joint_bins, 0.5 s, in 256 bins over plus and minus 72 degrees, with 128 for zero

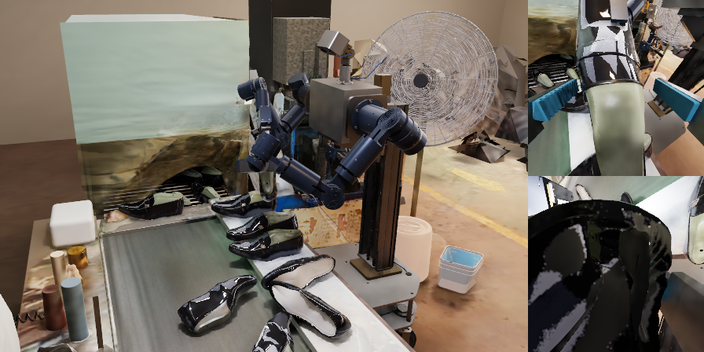R joints 151 -119 -90 -90 24 124 56, 341 24 294, 17 65 -74, -19 -71 -67, 57. L joints -131 -93 109 -84 -85 105 56, 369 98 256, -42 -83 -37, -90 43 7, 92. Camera 948 1678 836, -32 -88 -34, -94 34 0

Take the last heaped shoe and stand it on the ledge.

128 128 128 128 128 128 128 50 129 127 129 127 130 127 128 95
